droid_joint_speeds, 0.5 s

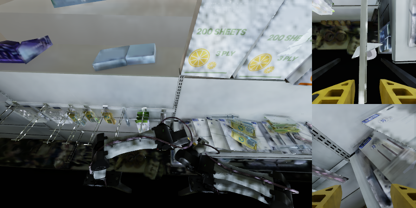R joints 67 49 26 -39 60 90, 197 -208 152, 89 -11 -44, -34 -81 -49, 50. L joints -73 109 104 -78 -20 -73, 167 -42 191, 36 -1 -93, 1 -100 2, 25. Camera -99 -8 882, 62 2 -79, 5 -100 1

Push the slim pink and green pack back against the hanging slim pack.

[-0.96, -0.20, 0.13, 0.06, -0.58, -0.45, 0.49, 0.06, 0.01, -0.01, 0.05, 0.02, 0.07, 0.77]
